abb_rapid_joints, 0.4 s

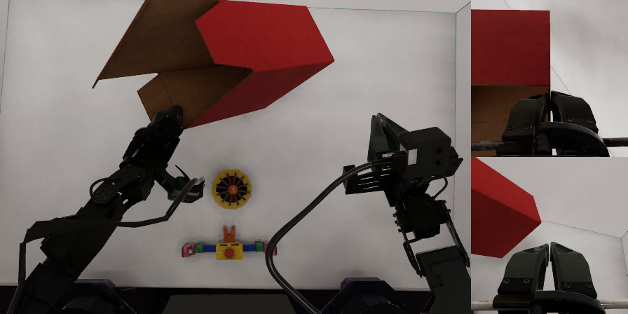R joints 12 -28 42 -22 18 16, 380 -230 332, 85 9 -53, 17 -98 10, 0. L joints -24 -3 38 77 0 35, 421 93 232, 73 -36 -57, -30 59 -75, 3. Camera 298 -4 854, 7 -1 -100, -1 -100 1
T_ROB_R: MoveAbsJ [12.1,-28.0,41.9,-21.6,18.5,15.9], vmax, fine, tool0;
T_ROB_R: g_MoveTo 0.0;
T_ROB_L: MoveAbsJ [-24.5,-3.3,37.9,76.9,-0.2,35.3], vmax, fine, tool0;
T_ROB_L: g_MoveTo 2.6;

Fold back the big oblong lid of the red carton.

T_ROB_R: MoveAbsJ [17.1,-23.2,32.3,-11.6,31.3,12.8], vmax, fine, tool0;
T_ROB_L: MoveAbsJ [-28.6,-5.7,35.1,53.4,11.7,69.3], vmax, fine, tool0;
T_ROB_L: g_MoveTo 0.0;
